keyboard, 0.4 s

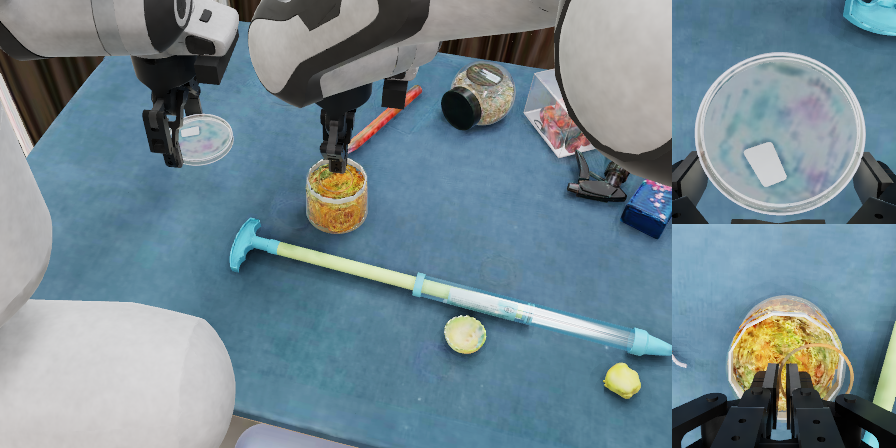R 1 619 622, -2 100 0, -16 0 -99, 5. L -199 610 651, 0 100 0, -15 0 -99, 82. Camera 722, 0 77 64, 100 0 0

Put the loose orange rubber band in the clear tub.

R> f8 w8 x5 L> x40
